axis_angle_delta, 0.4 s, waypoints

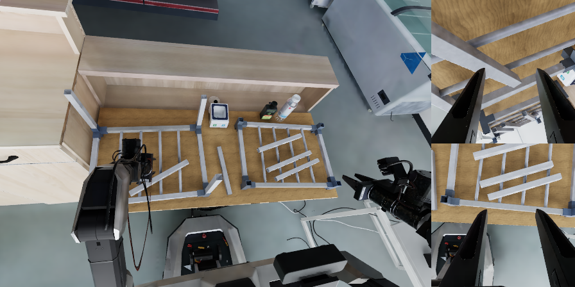R 253 -351 429, 70 1 -71, 1 -100 0, 43. L 433 254 142, 34 -34 -87, 91 -10 40, 44. Camera 161 186 947, 39 -22 -89, -14 -97 18

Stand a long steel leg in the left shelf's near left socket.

right position: 0.0 0.0 0.0; gripper: 4.4
left position: -1.5 -3.1 -1.3; rotation: -0.10 0.63 0.77 26.7; gripper: 4.4
